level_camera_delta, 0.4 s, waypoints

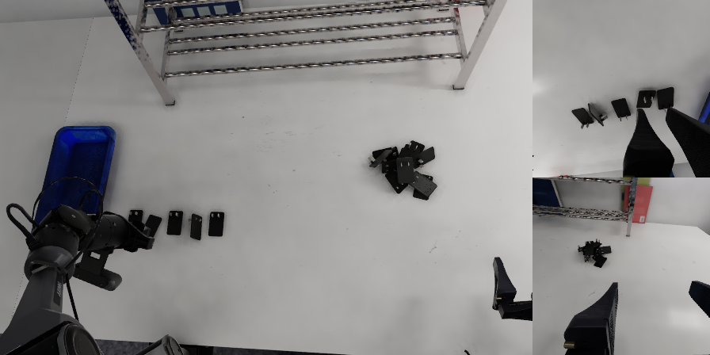R 314 704 135, -2 39 92, 100 -6 5, 100. L -361 761 229, 8 96 28, -94 -3 34, 34. Camera 823, -13 91 39, 99 14 0

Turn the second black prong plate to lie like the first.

L500540509495500499499
